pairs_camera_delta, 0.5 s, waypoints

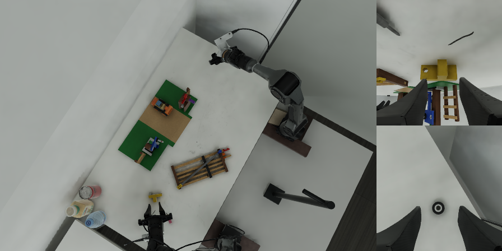R 143 -339 1463, -25 -29 92, 87 -49 8, 44. L -148 357 1352, -12 -57 81, -99 17 -3, 38. Camera 1440, 0 -17 -99

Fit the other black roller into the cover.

R: position x=+0 y=+0 z=+0 rotation rx=+0.0 ry=-0.1 rz=+0.0 grip=-1 | L: position x=-3 y=-13 z=+33 rotation rx=-0.1 ry=-0.8 rz=+2.4 grip=+1
